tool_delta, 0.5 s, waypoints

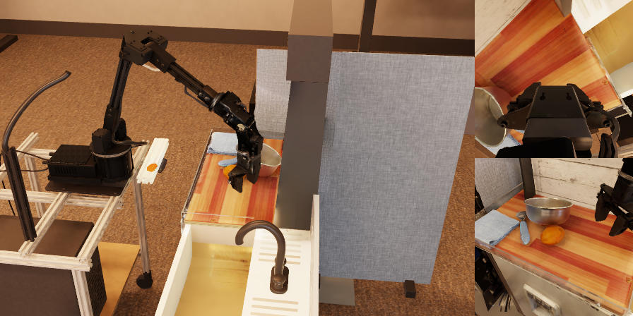R 17 695 1021, 0 99 13, -68 10 -73, 36. Camera 761, 0 53 85, 100 0 0

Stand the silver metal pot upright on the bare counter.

R426411481474488522502
